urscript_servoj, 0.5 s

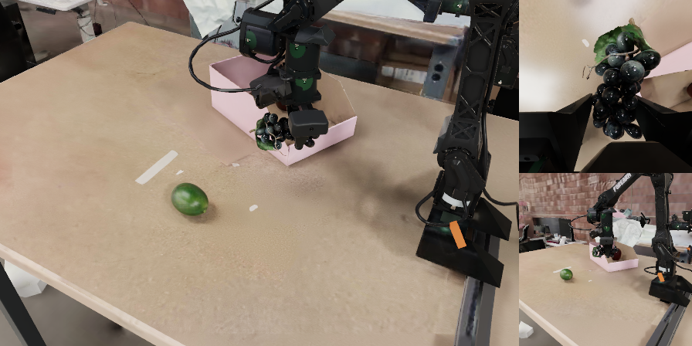R joints 1 98 64 -55 3 -35, 293 -3 138, 1 -6 -100, 60 -80 5, 52. Camera 36 633 607, 36 -68 -64, -88 -48 2
servoj([0.0259, 1.7042, 1.1097, -0.9648, 0.0607, -0.6160])
rq_move(89)

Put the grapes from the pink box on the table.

servoj([0.1889, 1.7473, 0.9678, -0.7882, 0.0575, -0.4513])
rq_move(216)
